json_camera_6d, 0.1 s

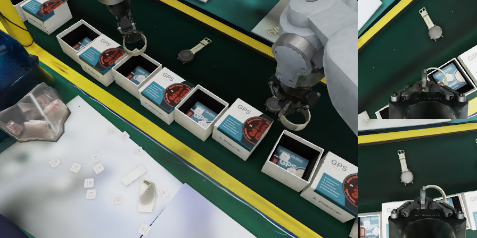R 233 -21 643, 21 33 92, 70 60 -38, 12. L -121 -212 760, 5 26 97, 31 92 -26, 12. Camera 646, 0 -52 -86
{"right": {"position": [0.233, -0.021, 0.643], "rotation": [0.678, -0.727, 0.109, 0.705, 0.601, -0.377], "gripper": 0.012}, "left": {"position": [-0.121, -0.212, 0.760], "rotation": [0.950, -0.311, 0.032, 0.309, 0.915, -0.258], "gripper": 0.012}}

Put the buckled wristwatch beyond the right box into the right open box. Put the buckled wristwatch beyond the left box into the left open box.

{"right": {"position": [0.165, -0.036, 0.654], "rotation": [0.660, -0.741, 0.122, 0.739, 0.612, -0.282], "gripper": 0.000}, "left": {"position": [-0.120, -0.168, 0.763], "rotation": [0.951, -0.306, 0.034, 0.303, 0.913, -0.273], "gripper": 0.002}}
